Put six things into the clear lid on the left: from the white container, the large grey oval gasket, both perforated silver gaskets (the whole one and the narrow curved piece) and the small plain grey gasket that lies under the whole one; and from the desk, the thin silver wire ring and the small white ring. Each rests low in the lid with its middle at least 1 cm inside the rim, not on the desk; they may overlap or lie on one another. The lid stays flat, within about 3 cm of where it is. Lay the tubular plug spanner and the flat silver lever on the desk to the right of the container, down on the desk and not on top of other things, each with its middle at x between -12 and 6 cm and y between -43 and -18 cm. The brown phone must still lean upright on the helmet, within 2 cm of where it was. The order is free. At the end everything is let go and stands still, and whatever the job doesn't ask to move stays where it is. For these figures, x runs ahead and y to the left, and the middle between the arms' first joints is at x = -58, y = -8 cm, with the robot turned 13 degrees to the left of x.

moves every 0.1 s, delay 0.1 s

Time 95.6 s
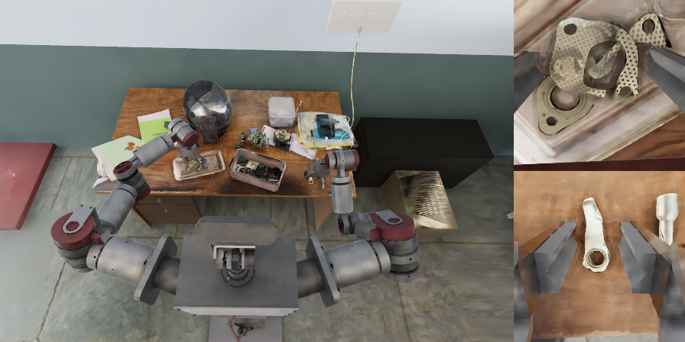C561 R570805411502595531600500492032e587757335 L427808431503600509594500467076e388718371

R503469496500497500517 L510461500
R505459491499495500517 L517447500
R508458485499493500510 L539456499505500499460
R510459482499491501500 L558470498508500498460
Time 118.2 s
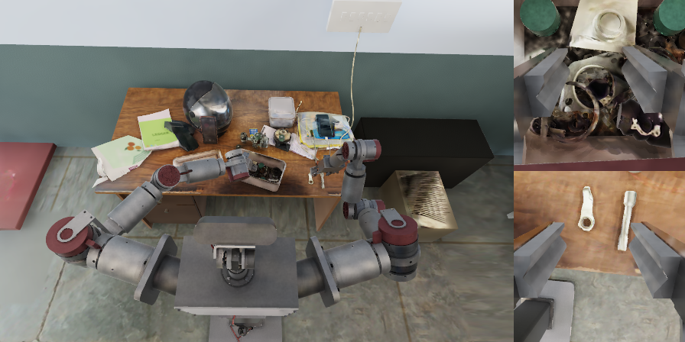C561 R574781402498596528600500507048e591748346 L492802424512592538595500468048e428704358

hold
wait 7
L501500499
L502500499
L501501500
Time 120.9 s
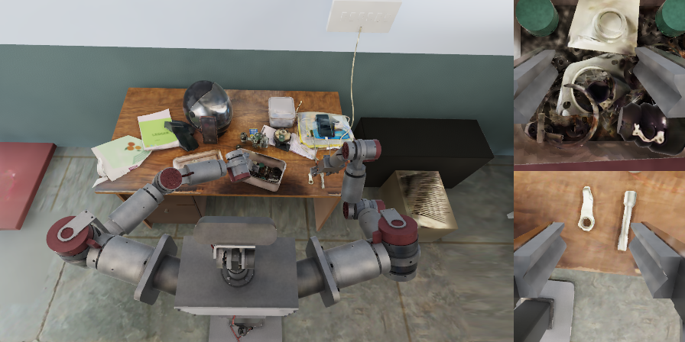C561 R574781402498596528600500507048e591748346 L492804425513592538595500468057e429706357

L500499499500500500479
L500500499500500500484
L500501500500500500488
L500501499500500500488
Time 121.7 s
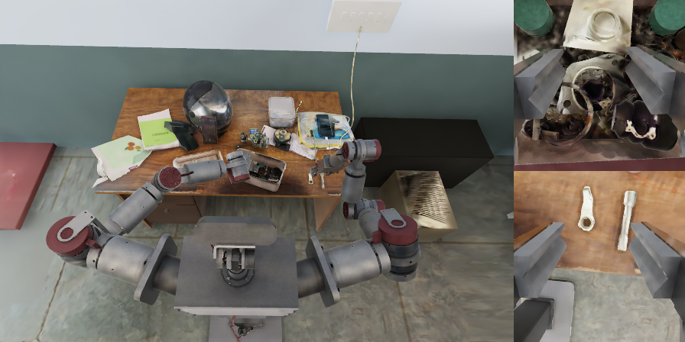C561 R574781402498596528600500507048e591748346 L493803424513591539595500468047e429704358

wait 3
L498493501
L497486503
L497469503
L499452502
L481449504
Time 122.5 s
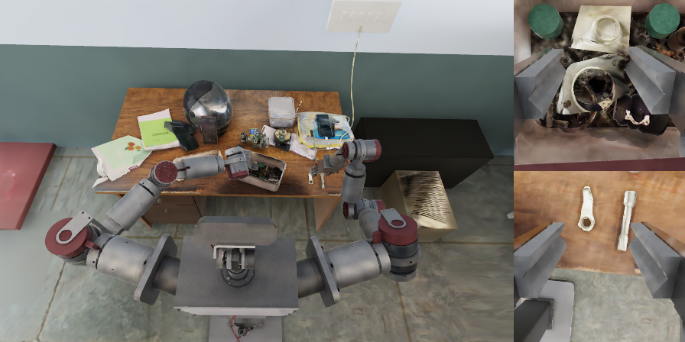C561 R574781402498596528600500507048e591748346 L492792424512592538594501467047e422696362

L464455503
L445476505
L433495507
L429506503e426501517
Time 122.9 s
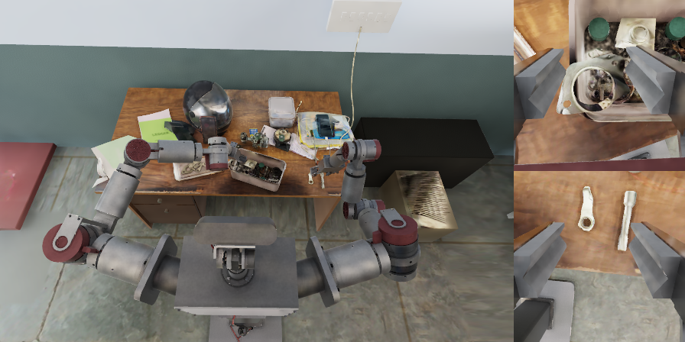C561 R574781402498596528600500507048e591748346 L475782424513592538594501467047e405684371

L428505506e425509510
L427508504
L428508502
L432516504
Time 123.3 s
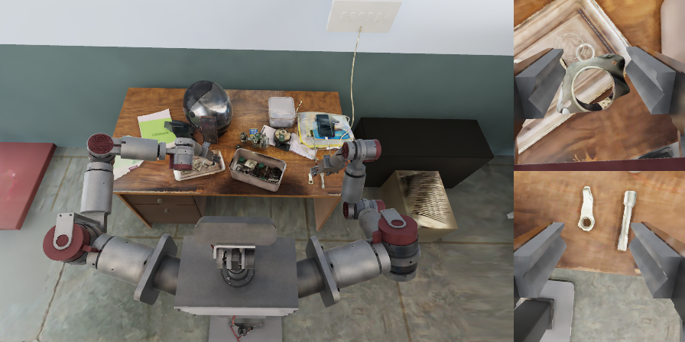C561 R574781402498596528600500507048e591748346 L447785426513592538594501466047e376686375

L436524504
L452537501
L466547501e476534491
L481540499e488529494
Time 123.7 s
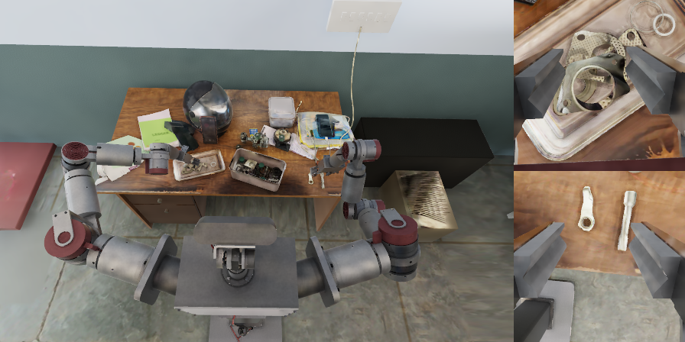C561 R574781402498596528600500507048e591748346 L425796428513591539594500467047e357693372

L490529497
L496514498499500500514
L499504498499500500511
L500500500500500500507
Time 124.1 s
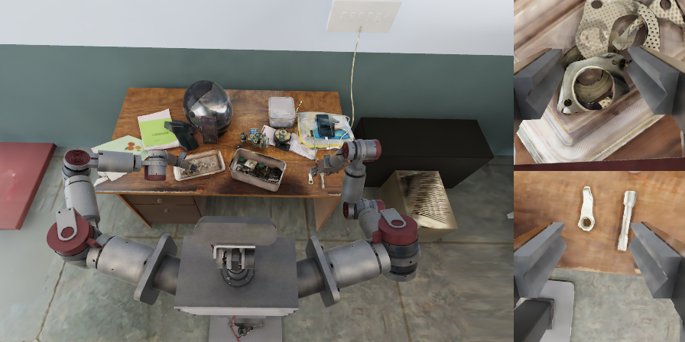C561 R574781402498596528600500507048e591748346 L421806427513592538595500468057e355700370

hold
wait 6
L500491500
L500483500
L504467501499499500513
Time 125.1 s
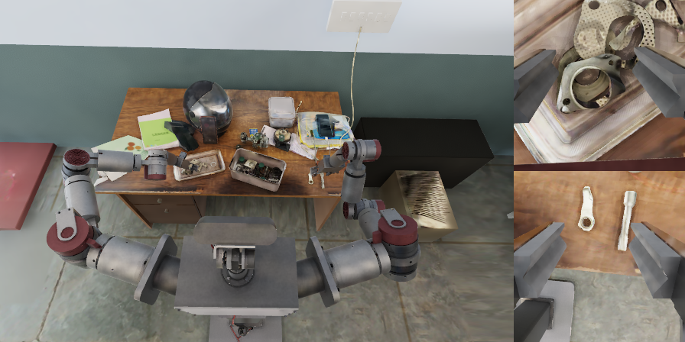C561 R574781402498596528600500507048e591748346 L421803427513592538594500467057e355697371

L506455501497497501513
L511450501496496501509
L514449501495496501500
L512463501496497500500
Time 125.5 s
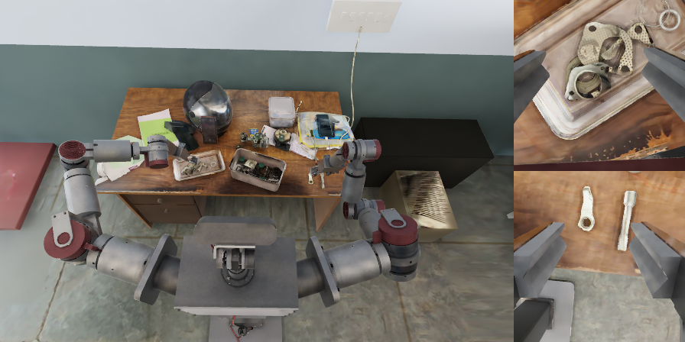C561 R574781402498596528600500507048e591748346 L423787427509594533596501472069e358689372

L509475501498498500500e510492502
L504488500e505499501
L503497499
hold
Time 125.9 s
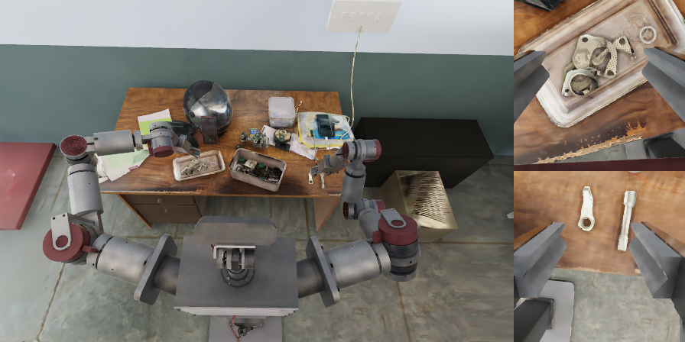C561 R574781402498596528600500507048e591748346 L426778427508595531597500474069e362684372

hold
hold
hold
hold
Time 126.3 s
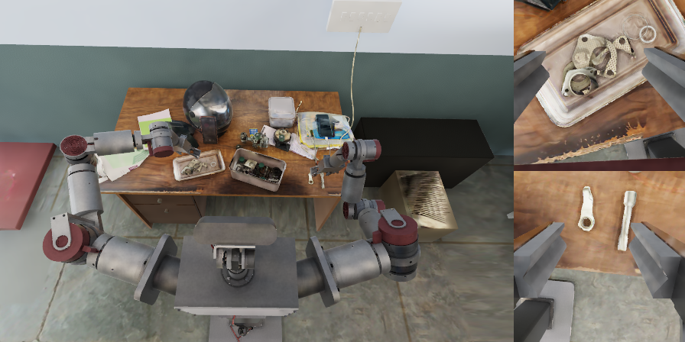C561 R574781402498596528600500507048e591748346 L426778427508595531597500474069e362684372

hold
hold
hold
hold
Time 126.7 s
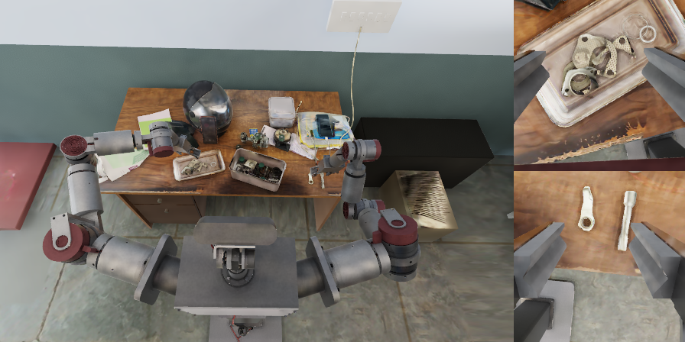C561 R574781402498596528600500507048e591748346 L426778427508595531597500474069e362684372

hold
hold
hold
hold
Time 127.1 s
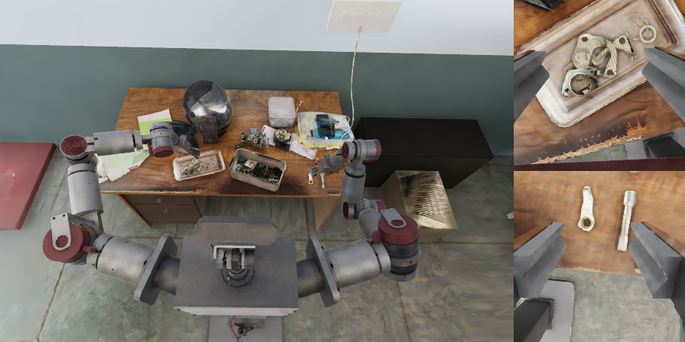C561 R574781402498596528600500507048e591748346 L426778427508595531597500474069e362684372

done
